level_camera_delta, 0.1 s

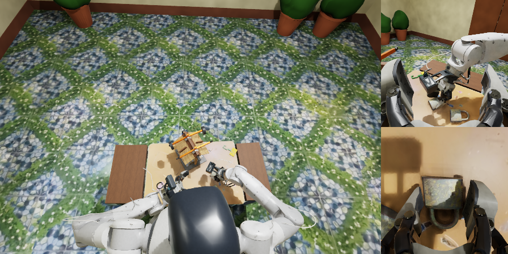R 191 1307 321, -44 86 25, 49 0 87, 55. L 35 1026 224, 85 -26 47, 45 -13 -88, 94. Camera 1324, 2 89 46, 100 -2 0

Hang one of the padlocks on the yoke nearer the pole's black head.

R502479498499501500478 L500500500500500500502
